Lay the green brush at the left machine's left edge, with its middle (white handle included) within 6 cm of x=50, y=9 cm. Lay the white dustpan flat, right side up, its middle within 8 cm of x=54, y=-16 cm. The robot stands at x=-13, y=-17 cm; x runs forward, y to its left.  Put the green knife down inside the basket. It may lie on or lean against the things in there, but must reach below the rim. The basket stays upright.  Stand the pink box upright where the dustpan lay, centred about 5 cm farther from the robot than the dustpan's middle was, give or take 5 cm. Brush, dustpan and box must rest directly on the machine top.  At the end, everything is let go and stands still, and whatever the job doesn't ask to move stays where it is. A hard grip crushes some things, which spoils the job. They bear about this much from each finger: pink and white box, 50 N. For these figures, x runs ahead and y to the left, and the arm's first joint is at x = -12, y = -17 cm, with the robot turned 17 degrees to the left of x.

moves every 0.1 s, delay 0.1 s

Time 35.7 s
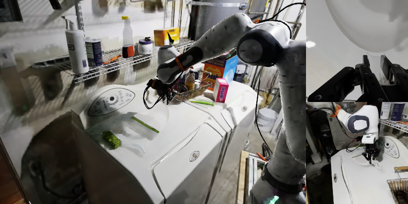C530 R524643495508599514420498560022e588530400

R481518500499504498490
R488519501499504498490
R493519501500503498490
R494518501500503498490
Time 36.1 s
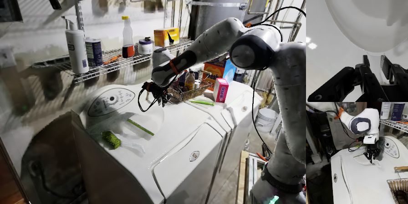C530 R519647494509599513420499560022e584533402

R494513501500503498490
R494512502501503499490
R495512502501503499490
R495511502501503500490
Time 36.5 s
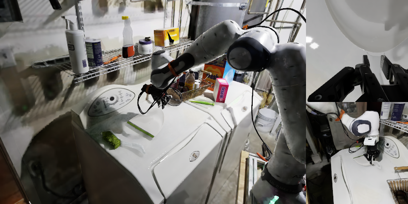C530 R519650494510599513420501560022e583535402

R495513502501503500490
R495514502501503500490
R495513502501503500490
R495511502501503500490
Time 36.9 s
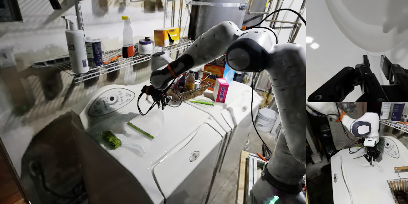C530 R519652494510599512420501560022e582535403

R495508502501503500490
R496506502501503500490
R495505502501503500490
R496505502
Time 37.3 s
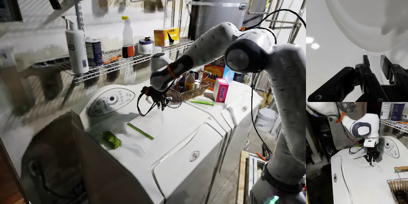C530 R519653494510599512421501561022e581536403

R497504502
R499503502
R500502501
hold
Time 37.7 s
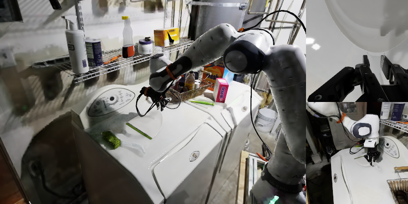C530 R518654494510599513422500562022e580537403

hold
hold
hold
R501499498500500500539
R501499496500500500539
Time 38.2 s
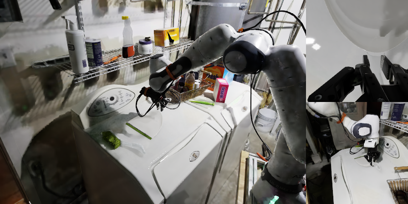C530 R517655494511599513422500563022e580537403

R500484495500500500538
R499468494500500500529
R506448499500495499521
R515433502500490497512
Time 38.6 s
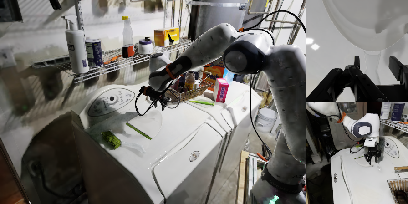C530 R516652495509599514422499562053e581536403

R530443510501483495493
R541459517501477494490
R538479512500481494490
R541493513500479494500
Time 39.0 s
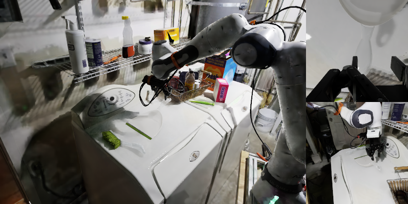C530 R520637500509598518414499552053e586531401

R541497514501476494500
R543497517502472495500
R546496519503470495500
R547495519503469496500
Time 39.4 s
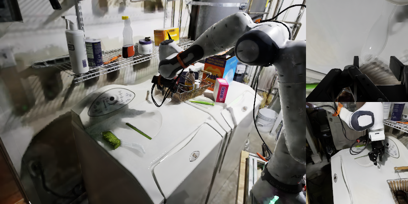C530 R530636508510597522406503533051e590530403

R547495518503469496500
R547496516504469496500
R547496514504469496500
R546498512504468497500
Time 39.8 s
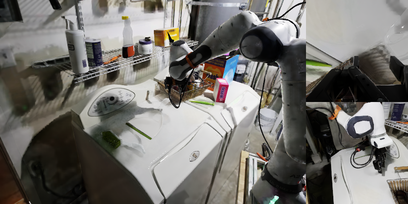C530 R542636517507596528400506506051e595528404

R546499511504468497500
R545500510504468498500
R544501508504469499500
R543502507504469500500
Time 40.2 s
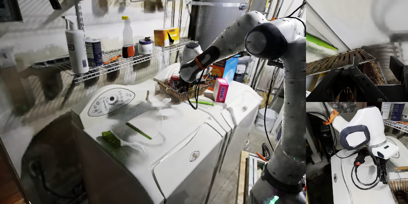C530 R555638524501594534403509478051e601526406

R542503506505469500500
R542504505505469500500
R542505504505469500500
R542506503506469500500
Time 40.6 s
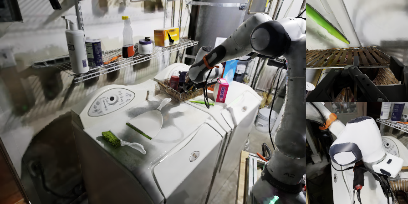C530 R567640530490592537413510452051e608525410

R543506503506469500500
R543508502507469500500
R542510503507469500500
R541513503507469500500
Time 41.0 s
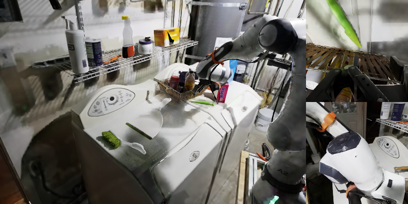C530 R580643532478590537429511430051e618526414

R540517503507470501500
R527514501505477501500
R521514500504481501500
R515511500503484501500
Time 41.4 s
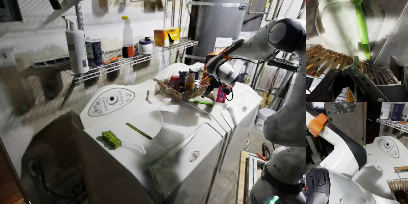C530 R594648533468588536447515417051e629527417

R513510500502486501500
R513509500501487501500
R510507500501489501500
R508506500501491501500
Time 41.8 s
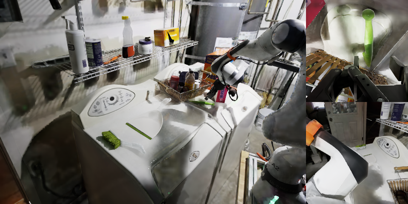C530 R599651534465587534456516412051e634529419

R505505499501493501500
R504504498501494501500
R503504498501495501500
R504504498501495501500
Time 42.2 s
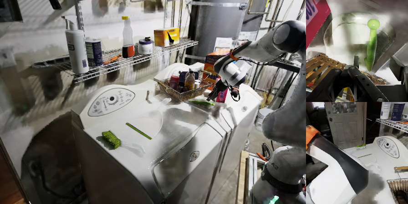C530 R602653534463587533458517411051e636530421

R505504498500495501500
R503503498500495501500
R500501498500495501500
R498500498501495501500
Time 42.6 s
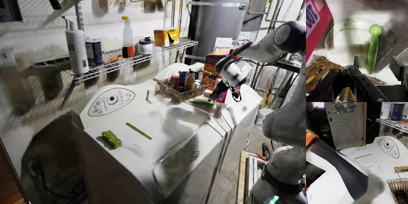C530 R604654534463587533459517410051e637531421

R496499498501496501500
R496499497500496500500
R497499497500496500500
R498499497500496500500
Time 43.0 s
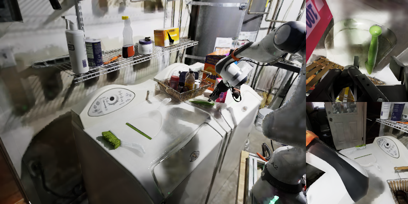C530 R604654534462586533460517410051e638531421

R499499498
hold
hold
hold
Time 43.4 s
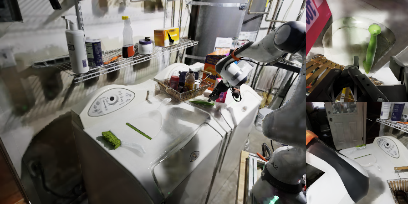C530 R603654534461586532463517409051e638531421

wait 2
R499501501
R497504502500502500500
R496505502
R495507503
R493509504500503500500
R493510505500503500500
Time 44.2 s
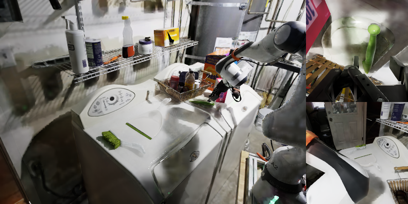C530 R603655534461586531463516409051e638531421

R493510507501504499500
R494511509501505499500
R494510509501505499500
R494511510501506499500
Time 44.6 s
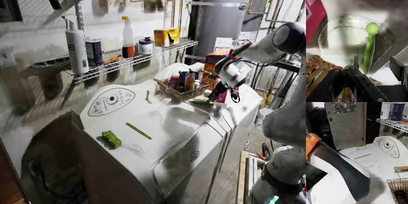C530 R601657534460586531462516409051e638532423

R495511510501506499500
R496510510501506499500
R496511510501505499500
R496511511501505499500
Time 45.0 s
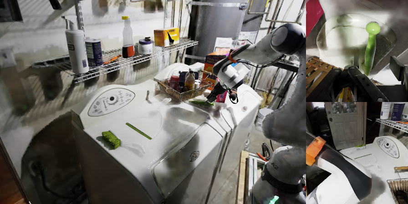C530 R600658535461586532461516409051e637533424

R496510511501505499500
R496511511501504499500
R496511511500504499500
R497511510500504498500
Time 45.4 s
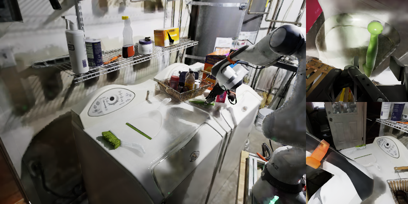C530 R599660536460586532460516410051e637535426

R498512510501504498500
R498513509501504498500
R499512508501504498500
R499513508501504498500
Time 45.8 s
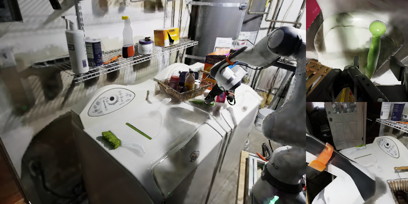C530 R598662537460586533460516410051e637536428

R499513508501503498500
R499513508501503498500
R499513508501503498500
R499514508501503498500
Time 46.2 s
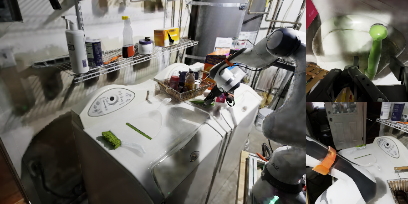C530 R597664538460586533459515410051e637538429

R499515507501503498500
R500500500500500500500
R500500500
hold
